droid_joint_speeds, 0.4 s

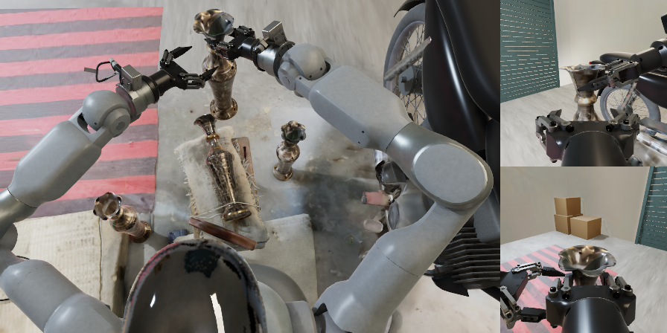R joints -107 -60 78 83 124 -11 -9, 709 17 796, 66 66 -35, 70 -71 0, 49. L joints -27 -36 47 -97 -88 23 2, 670 49 759, 70 -69 -21, -70 -71 0, 97. Camera 43 -43 1472, 40 -3 -92, -3 -100 1

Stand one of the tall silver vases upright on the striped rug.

[0.00, 0.00, 0.00, 0.00, 0.00, -0.01, 0.00, 0.93, 0.02, -0.23, 0.04, 0.19, 0.05, -0.05, -0.04, 0.00]
